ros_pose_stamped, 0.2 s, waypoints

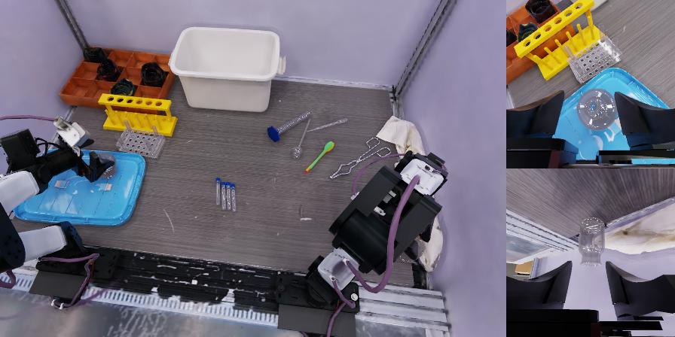R 129 -531 79, -25 -28 -93, 79 -61 -3, 58. L 282 325 101, 81 -47 -35, -55 -81 -21, 85. Camera -171 -168 828, 53 7 -85, 13 -99 0
right_pose: {position: {x: 0.1288, y: -0.5313, z: 0.0788}, orientation: {x: 0.879, y: 0.438, z: -0.177, w: 0.073}}
right_gripper: {position: 0.0580}
left_pose: {position: {x: 0.2825, y: 0.3253, z: 0.1009}, orientation: {x: 0.765, y: -0.300, z: 0.564, w: 0.084}}
left_gripper: {position: 0.0852}

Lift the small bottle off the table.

right_pose: {position: {x: 0.1327, y: -0.5332, z: 0.0714}, orientation: {x: 0.880, y: 0.435, z: -0.171, w: 0.082}}
right_gripper: {position: 0.0583}
left_pose: {position: {x: 0.2827, y: 0.3262, z: 0.1135}, orientation: {x: 0.753, y: -0.312, z: 0.576, w: 0.062}}
left_gripper: {position: 0.0855}
